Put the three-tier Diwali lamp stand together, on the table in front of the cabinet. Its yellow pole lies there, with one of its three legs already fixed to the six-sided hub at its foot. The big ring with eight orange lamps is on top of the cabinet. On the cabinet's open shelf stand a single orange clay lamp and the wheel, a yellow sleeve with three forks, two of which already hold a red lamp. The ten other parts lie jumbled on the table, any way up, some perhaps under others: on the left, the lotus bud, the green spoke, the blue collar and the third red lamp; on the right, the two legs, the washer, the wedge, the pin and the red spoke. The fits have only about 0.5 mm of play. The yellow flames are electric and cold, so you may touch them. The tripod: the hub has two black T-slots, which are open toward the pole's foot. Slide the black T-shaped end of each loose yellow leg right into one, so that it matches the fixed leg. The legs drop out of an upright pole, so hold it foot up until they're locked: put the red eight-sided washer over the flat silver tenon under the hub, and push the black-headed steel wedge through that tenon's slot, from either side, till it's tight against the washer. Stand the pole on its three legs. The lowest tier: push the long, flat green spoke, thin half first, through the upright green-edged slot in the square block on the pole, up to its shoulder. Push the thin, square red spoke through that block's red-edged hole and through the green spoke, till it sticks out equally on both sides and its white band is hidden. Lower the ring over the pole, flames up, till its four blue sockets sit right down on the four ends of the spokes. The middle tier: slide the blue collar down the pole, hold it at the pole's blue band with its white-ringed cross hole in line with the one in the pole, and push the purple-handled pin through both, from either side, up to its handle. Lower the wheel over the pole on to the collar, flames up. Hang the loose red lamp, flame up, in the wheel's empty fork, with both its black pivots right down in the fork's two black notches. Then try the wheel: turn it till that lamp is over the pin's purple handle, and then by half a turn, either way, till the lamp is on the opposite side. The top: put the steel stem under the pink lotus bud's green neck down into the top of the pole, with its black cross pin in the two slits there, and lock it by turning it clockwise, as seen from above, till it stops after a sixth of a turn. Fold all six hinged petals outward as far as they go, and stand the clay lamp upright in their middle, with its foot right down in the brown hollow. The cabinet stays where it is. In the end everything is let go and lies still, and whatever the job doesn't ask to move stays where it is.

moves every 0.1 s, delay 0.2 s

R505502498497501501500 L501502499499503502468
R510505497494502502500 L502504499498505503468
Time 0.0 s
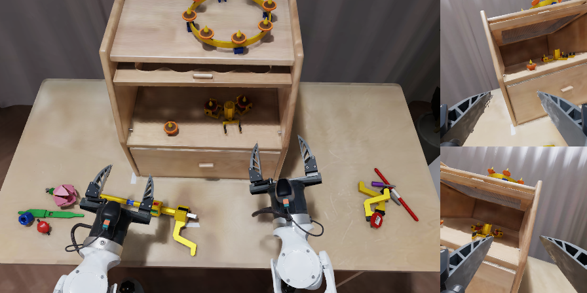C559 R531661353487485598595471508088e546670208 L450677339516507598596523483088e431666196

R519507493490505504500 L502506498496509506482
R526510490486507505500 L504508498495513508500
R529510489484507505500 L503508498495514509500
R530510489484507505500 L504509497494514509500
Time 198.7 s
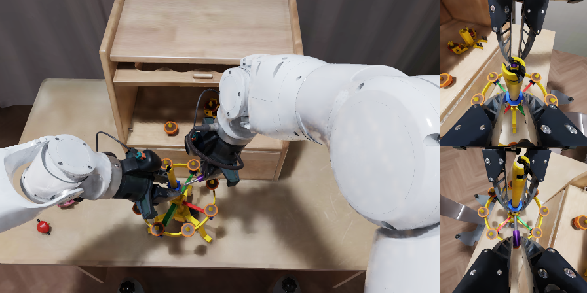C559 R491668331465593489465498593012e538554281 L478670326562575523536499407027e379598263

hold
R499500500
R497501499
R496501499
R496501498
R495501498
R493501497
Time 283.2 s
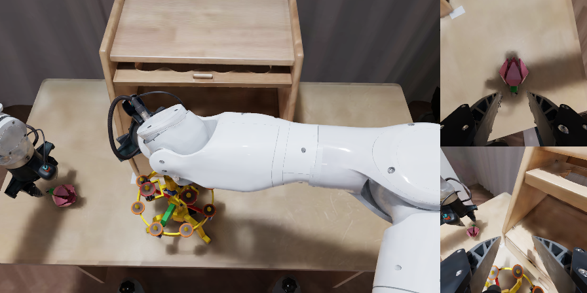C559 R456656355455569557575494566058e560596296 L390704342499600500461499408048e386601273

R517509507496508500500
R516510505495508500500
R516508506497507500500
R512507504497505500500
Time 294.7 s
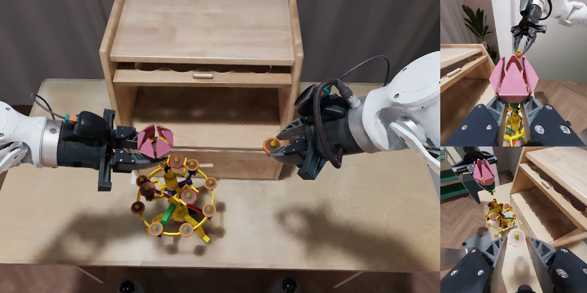C559 R522629326441576526541501591034e607588246 L477633325593535510510501401019e374601253

L502504500
L501504501
Re499495499
Re499495499
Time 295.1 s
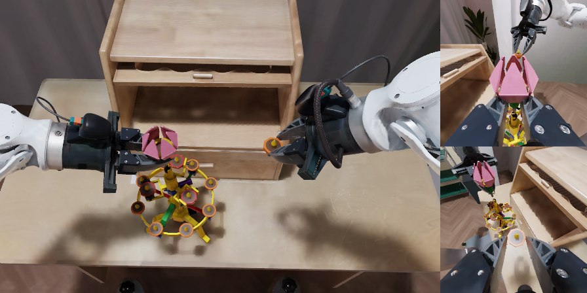C559 R522629326441576526541501591034e607588246 L479634325593534510511500401019e374601254

hold
hold
hold
hold
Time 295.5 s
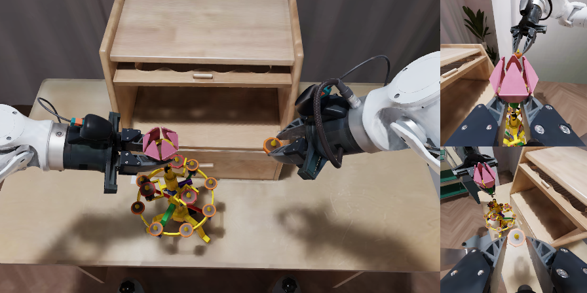C559 R522629326441576526541501591034e607587246 L479634325594534510510500401019e374601254

hold
hold
hold
L499502500
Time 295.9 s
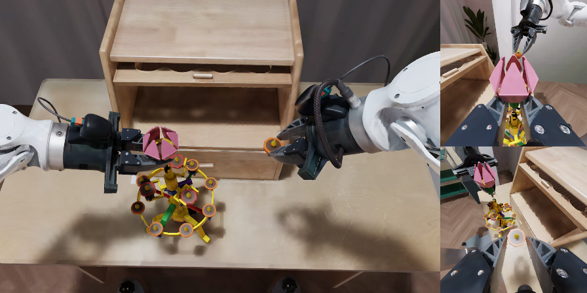C559 R522629326441577526541501591034e607587246 L479635325594534510511500401019e374601254

L498505500501501499490
L498506500
L499506500
L500503499
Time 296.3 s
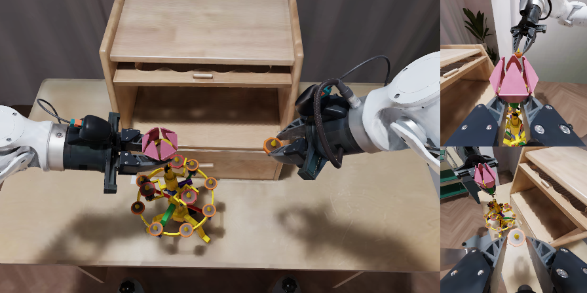C559 R522629326441576526541501591034e607586246 L478635325594533510510501401019e374602254

hold
hold
hold
L500502499
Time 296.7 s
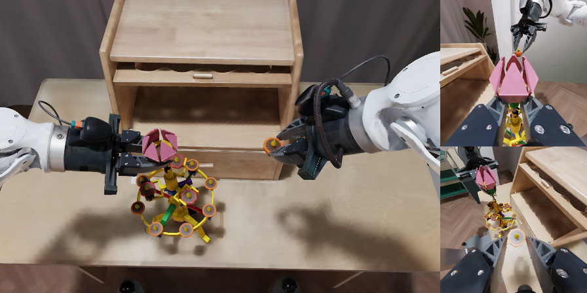C559 R522629326441576526541501591034e607586246 L478637326594533510510501401019e374602254

L501503499499500501490
L501504499
L501504499
L501506500
L501508500
